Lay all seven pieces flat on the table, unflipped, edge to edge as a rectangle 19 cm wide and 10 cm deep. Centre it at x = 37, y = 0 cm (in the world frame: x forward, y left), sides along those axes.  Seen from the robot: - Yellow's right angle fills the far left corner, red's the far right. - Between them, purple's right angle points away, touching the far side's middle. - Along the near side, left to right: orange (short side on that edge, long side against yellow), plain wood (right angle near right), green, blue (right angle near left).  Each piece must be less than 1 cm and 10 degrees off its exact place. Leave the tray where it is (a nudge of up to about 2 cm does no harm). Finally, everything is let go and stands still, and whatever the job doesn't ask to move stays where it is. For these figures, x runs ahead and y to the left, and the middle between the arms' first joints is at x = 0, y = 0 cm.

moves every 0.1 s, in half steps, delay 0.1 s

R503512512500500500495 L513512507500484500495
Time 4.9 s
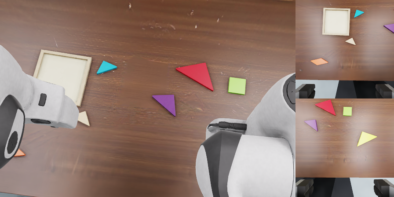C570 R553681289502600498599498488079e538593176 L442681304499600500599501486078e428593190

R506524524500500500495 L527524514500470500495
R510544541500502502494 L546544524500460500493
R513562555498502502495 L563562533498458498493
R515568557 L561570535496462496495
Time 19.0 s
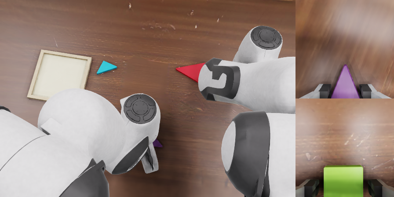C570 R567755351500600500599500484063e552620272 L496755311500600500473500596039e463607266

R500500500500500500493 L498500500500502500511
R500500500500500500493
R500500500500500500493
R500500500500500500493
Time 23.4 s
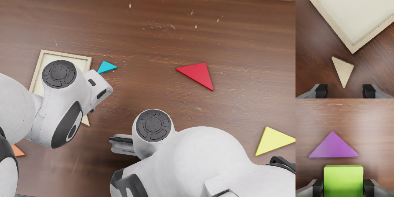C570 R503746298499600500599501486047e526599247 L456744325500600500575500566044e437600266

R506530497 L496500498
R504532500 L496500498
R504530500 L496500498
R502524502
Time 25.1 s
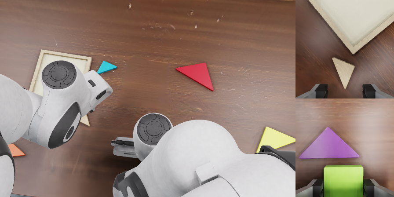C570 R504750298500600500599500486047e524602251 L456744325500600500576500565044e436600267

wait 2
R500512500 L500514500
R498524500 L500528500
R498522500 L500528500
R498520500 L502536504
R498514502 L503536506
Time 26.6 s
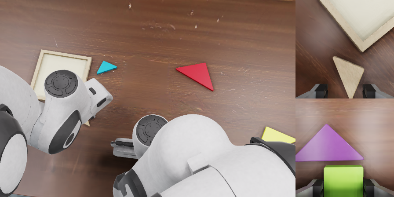C570 R503754298500600500599500486047e523604254 L455753323500600499576501565044e437605273

R505502508 L504510518
R504504506 L504508518
R504502504 L504506518
R504502502 L504504518
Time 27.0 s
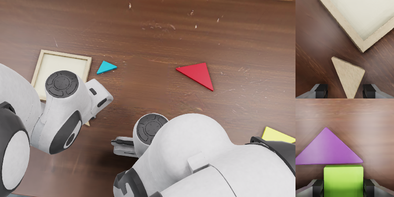C570 R504754299500600500599500486047e523605255 L455754323500600499576501565044e438606274

L503504516
L503504516
L503504516
L503504516
L503504516
L505506514
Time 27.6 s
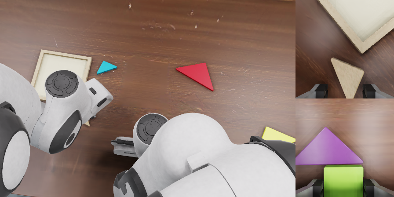C570 R504754299501600500599500486047e523605255 L455754324500600499576501565044e438606274

L505506510
L502504504
hold
hold
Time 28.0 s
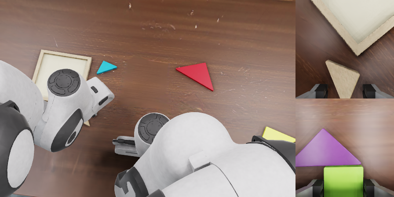C570 R504754299501600500599500486047e523605255 L456755325499600500576501564044e439607275

hold
hold
hold
hold
hold
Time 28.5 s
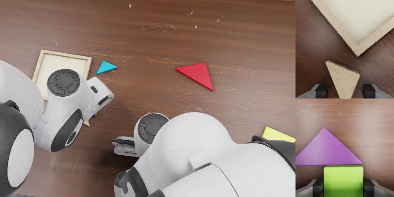C570 R504754299500600500599500486047e523605255 L456755325499600500576500565044e439607275

R500500500500500500517 L500500500500500500495
R500500500500500500517 L500500500500500500495
R500500500500500500512 L500500500500500500493
L500500500500500500493
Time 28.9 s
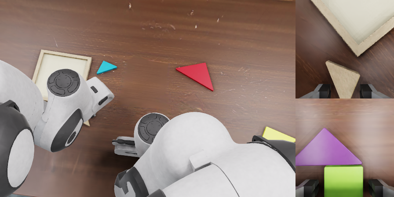C570 R504754299500600500599500487065e523605255 L456755325499600500576500565037e439607275

L500500500500500500495
L500500500500500500493
L500500500500500500493
L500500500500500500493
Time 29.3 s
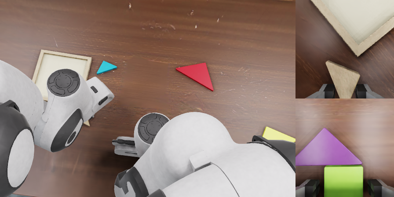C570 R504754299500600500599500487063e523605255 L456755325499600500576500565026e439607275

L500500500500500500495
L500500500500500500495
R500490500 L500470500500500500506
R500480500 L500440500
R500480500 L500440500
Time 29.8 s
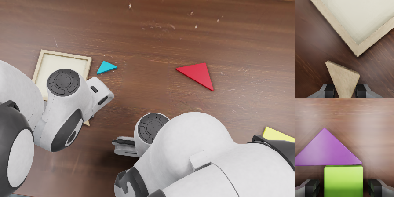C570 R504754299500600500599500487063e523605255 L456754326500600500576500565025e439606275

R500460500 L498446496
R500442498 L493460491
R513430513498494500500 L492474483
R524422528498486500500 L492482481
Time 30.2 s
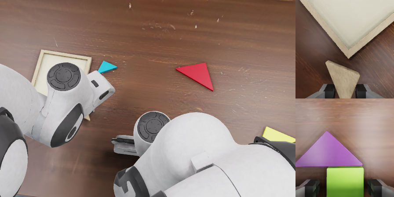C570 R504753300500600500599500487063e524604254 L457749328499600502577500564025e438604271

R542430549500478500505 L492484483
R554440564500476500505 L495486484
R554454566500474498505 L495486486
R552466568498474498500 L497486486
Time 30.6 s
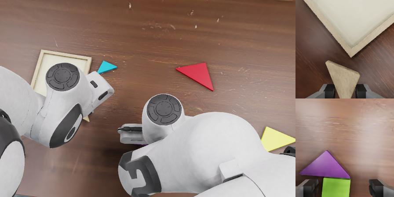C570 R509745309499600501600501498066e530600251 L456749327499600501576500564025e437603271

R548472568498474498500 L497486488
R546476572498474498500 L497486488
R535484557498480498500 L497486488
R535492561498480498500 L499480486498506498500
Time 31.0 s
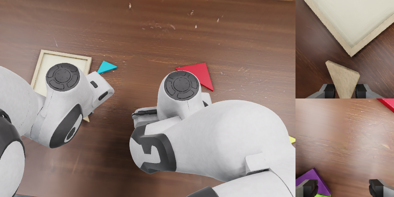C570 R518741320499600501599500511066e535600252 L456749327499600501577500564025e437603271

R538498565496478498500 L501476484498512498500
R542502573496476498500 L503472484498516498500
R536504563496480498500 L501474486498514500500
R538506567496480498500 L505476484498520500500
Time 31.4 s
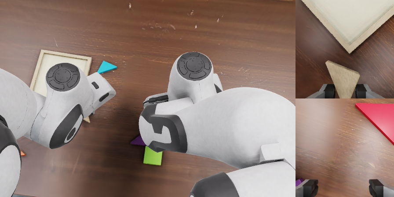C570 R523740328499600501598500520066e538602254 L457748326500600501579500561025e437602270

R538506569496478498500 L508480479498528500500
R543504577496474498500 L510482477498532500500
R536504565498478498500 L506484479500528500500
R536506569498478498500 L508484479500530500500
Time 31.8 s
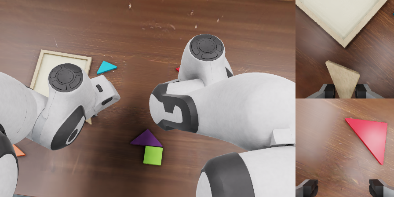C570 R531740339499600501595500532066e542606260 L459745324500600500586500551025e437600267

R538510571498476498500 L510484477500534500500
R541512579496474498500 L514484477500538500500
R529510560496480498500 L506486481500530500500
R527518558496476498500 L510484477500536502500
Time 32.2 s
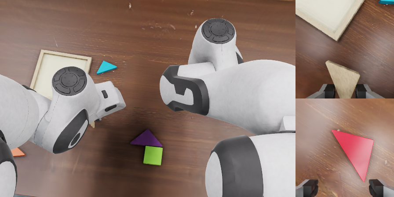C570 R538741349500600501590500543066e545610265 L462744322501600500593499538025e437600266

R525528554498468498500 L514484473500546502500
R516522541498474498500 L521484468500554502500
R508514527498484500500 L525484466500558502500
R499506514496492498500 L525484466500560502500
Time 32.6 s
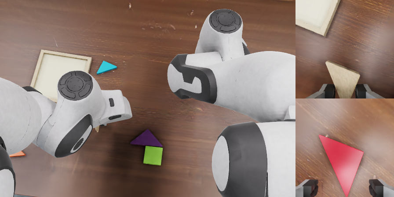C570 R542744356499600501584500554066e548615269 L466743318501600500599499517025e437599264

R495496506 L523486466500560502500
R492492503 L521486466502560502500
R494490501 L521488466502560502500
R496492500 L521490466502562502500
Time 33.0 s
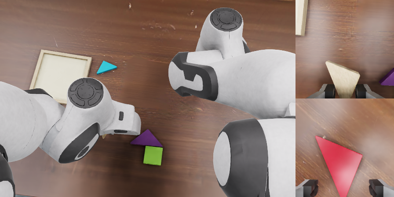C570 R542746358499600501583500556066e549617271 L471743314501600499600499492025e438598263

R496492500 L523490468502562502500
R496492500 L523492468502562502500
R496492500 L523492468502560502500
R496492500 L523494468502560502500
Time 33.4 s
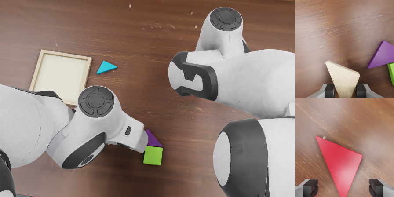C570 R542745358499600500583500556066e549617271 L477742309501600499591499459025e439597261

R496492500 L524494470502560502500
R498494500 L525496470502560502500
R498496498 L525496470502560502500
R498498498 L525500470502562502500
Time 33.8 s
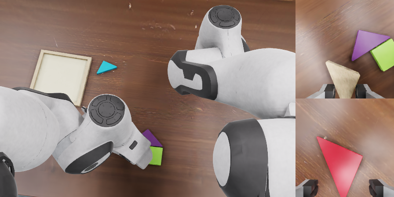C570 R542745358500600499582500557066e549617271 L482742304501600499576499435025e440597261

R498498496 L527502470502562502500
L529506469500562502500
L531510469500562500500
L528520474500562500500
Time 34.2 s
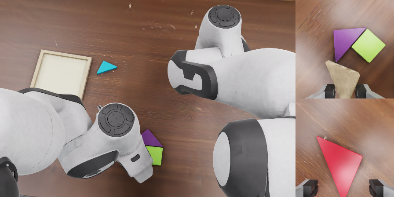C570 R542745358500600499582500557066e549617271 L486742300500600500553500415025e441597261

L524528476498560500500
L517536485498544500500
L511540493498526498500
L510538503498514498500
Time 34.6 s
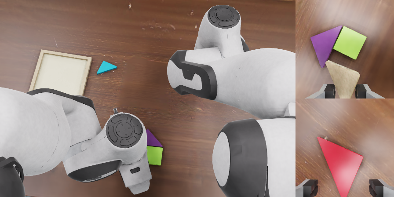C570 R542745358500600499582500557066e549617271 L488744296499600501530501405025e442598262

R502498498 L511538507498508496500
R502498498 L513536509
R502498498 L515534507
R502498498 L515532507
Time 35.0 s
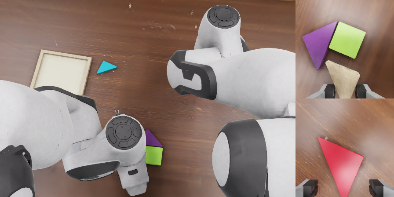C570 R541745358500600499582500557066e548617271 L488747296499600500525501403025e443600265

R502498498 L515526507
R502498498 L515520507
R502498498 L513516507
R502498498 L513514507
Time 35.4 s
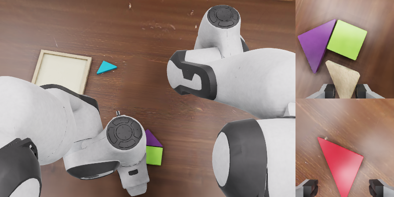C570 R541745358500600499582500557066e548617271 L488749296499600500525500403025e444602267

R502498498 L510512505
L508510503
L508508503
L506508503
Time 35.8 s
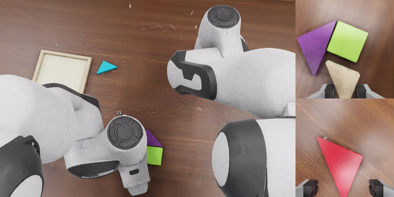C570 R542745358500600499583500556066e548617271 L489750296500600500525500403025e445602268

L506508503
L506508503
L506508503
L508508503
L506508503
L506506501
L504504502
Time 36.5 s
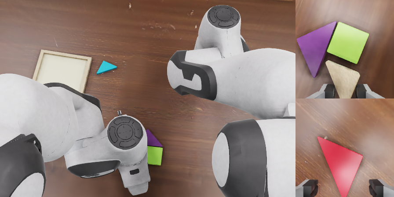C570 R542745358500600499583500556066e548617270 L489751297500600500525500403025e445603269

L502502502
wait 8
R502514502 L500512500
R502528502 L500520500500498500500
R502540502 L500520500
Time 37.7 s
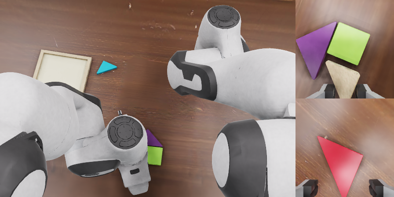C570 R542745357500600499582500557066e548617270 L489751297500600500525500403025e445604270

R500548504 L502518500
R497552508 L504510500
R497546512 L502504502
R495542516
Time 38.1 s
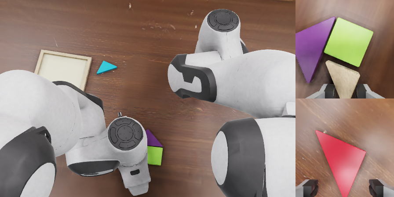C570 R542747356501600498582500557066e548618271 L489754296500600500526500403025e447605272

R498540518504502504500
R498538520506502501500 L500498502
R498538520506502501500 L504498502
R498538520 L508498503
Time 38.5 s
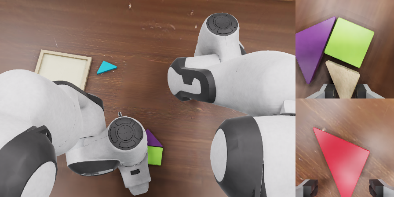C570 R542750355501600498583500556066e548619272 L489754297500600500526500403025e447606272

R498534518 L510500503
R498528520 L510502503
R498526520 L508502501
R498524520 L506502499
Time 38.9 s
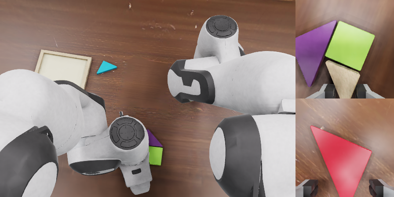C570 R542752355501600498583500556066e548620273 L490754297501600500526500403025e448606272

R498524520
R498524520
R498524520
R498522518
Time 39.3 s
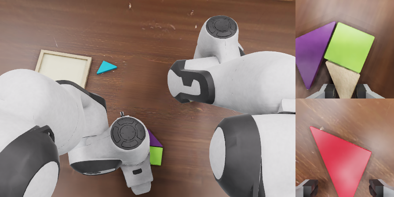C570 R542752356501600499583500556066e548620273 L491755297501600500526500403025e448606272

R497516516
R499510510
R501502506
R500496502
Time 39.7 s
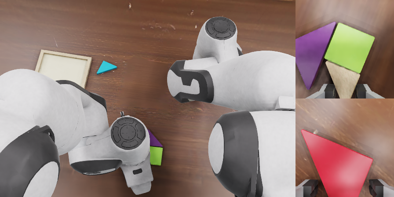C570 R542755358500600500583500556066e548623275 L491755297501600500526500403025e448606272

R500496500
R500496500
R500496498
R500496498
R500496498
R500496498
R500496498
R500496498
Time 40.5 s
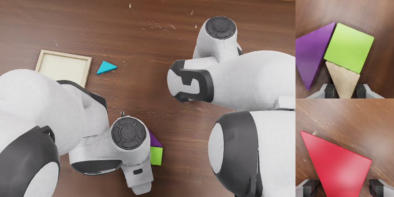C570 R542755358500600500583500556066e548623275 L491755297500600500525500403025e448606272

R500496498
R500496498
R500496498
R500496498
R500496498
R500496498
R500496498
R500496498500500500495 L498498500500500500517
R500496498500500500495 L498498500500500500517
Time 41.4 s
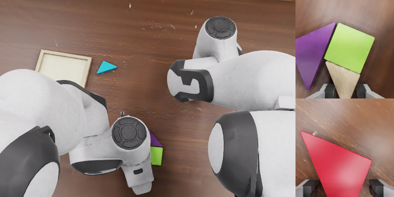C570 R542755358500600500583500556066e548623275 L491755297500600500526500403028e448606272

R500496498500500500493 L498498500500500500511
R500496498500500500493
R500496498500500500493
R500496498498500500493
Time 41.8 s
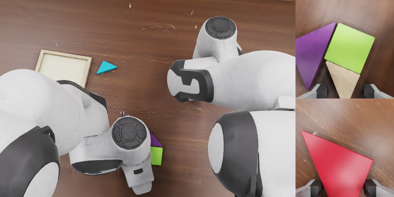C570 R542755358500600500583500556051e548623275 L491755297500600500526500404042e448606272

R500496498498500500495
R500496498498500500495
R500468498498500500506 L498490500
R500438498 L498480500
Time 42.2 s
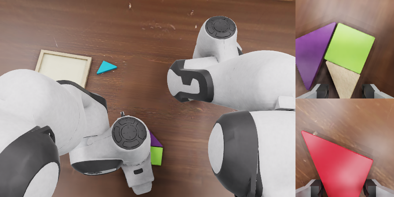C570 R542755358500600500583500556051e548623275 L491755297500600500526500404042e448606272

R500440496 L498480500
R499452492 L494460501
R499474486 L490444501
R498494482 L481438516502500502500
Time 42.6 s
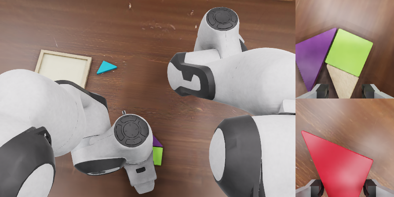C570 R542747360501600501583498556051e548619272 L493753298501600499527499404042e446605271

R497504484 L468436529504496502500
R497506486 L456446552504490502500
R497504488 L452458566502486502500
R497502490 L457470562502488502500
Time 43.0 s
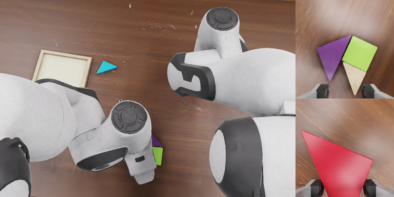C570 R542747359502600501583498556051e548618272 L491745303501600499532499405042e441601267

R494492476498504504500 L462478572502490502500
R493482464498506504500 L467484579502490502500
R490474453498508504500 L469484585502488500500
R484470433498512504500 L470488591500488500500
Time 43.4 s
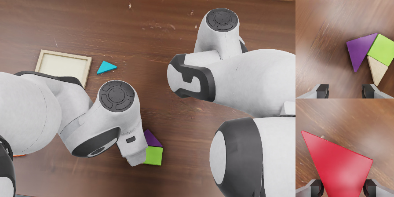C570 R542746357502600500583499555051e548617271 L485742314500600500539500408042e437600266

R481470415500514504500 L470494593500488498500
R480474405500516504500 L470500593498488498500
R477478396500516504500 L472508591498488498500
R477480392500516504500 L474512591498488498500
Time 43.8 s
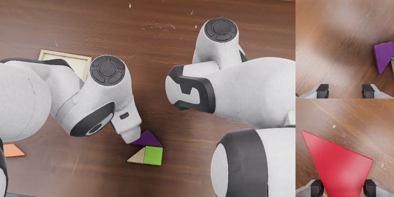C570 R540743348502600500587499550051e547611265 L480738327499600501546502411042e435601268

R474482390500516504500 L474514591498488496500
R480486411500512504500 L480516572498492496500
R480488411502514504500 L476516574498492498500
R480490411502514504500 L475516578498490498500
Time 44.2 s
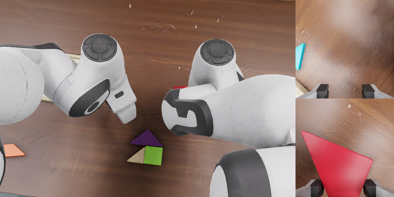C570 R537742334502600499589499545051e545605259 L476738338499600501552501415042e432604272

R480492403502516504500 L471516587498490498500
R485492419500514504500 L476514574500492498500
R485494417500516504500 L474518576500492498500
R485496415502516504500 L473522579500490498500
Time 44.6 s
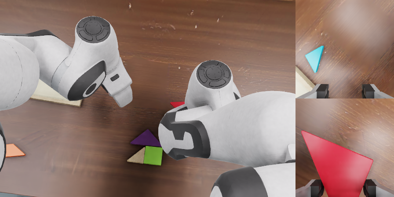C570 R534742322501600499592499539051e543601253 L473739349500600500558501418042e431607276

R484500411502518502500 L471522583500490500500
R488498429502514502500 L478520566500492500500
R491504439502514502500 L481526560498490500500
R492508451502514502500 L484530552498490500500
